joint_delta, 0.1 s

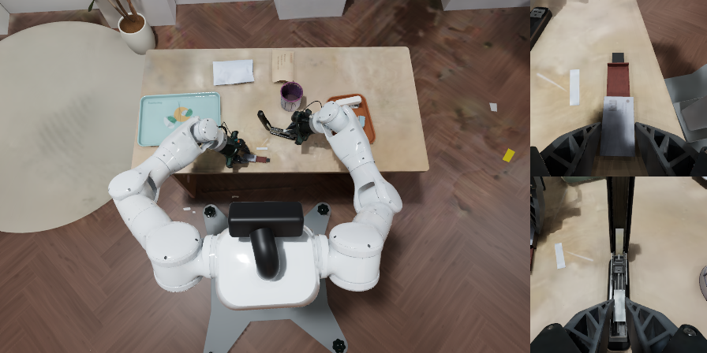R joints -52 -59 51 -70 1 27 61, 509 -94 45, 20 59 -78, 95 -31 1, 10. L joints 37 -48 -12 -75 -19 8 -58, 412 76 13, -8 -59 -80, -99 14 0, 30. Camera -39 -3 1189, 30 0 -95, -1 -100 -1

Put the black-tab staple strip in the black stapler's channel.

R500500500500500500500515 L500500500500500500500490
